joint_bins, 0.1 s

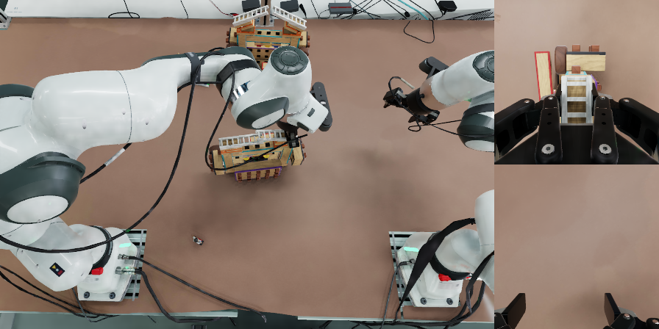R joints -92 66 109 -152 -75 112 95, 419 -410 201, 25 5 -97, -49 -86 -17, 88. L joints -39 17 -23 -105 5 128 18, 313 -59 246, 1 -14 -99, -99 -14 1, 32. Camera -49 58 1044, 33 1 -95, 1 -100 -1

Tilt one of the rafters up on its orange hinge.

128 128 128 128 128 128 128 255 125 134 129 139 133 115 124 0
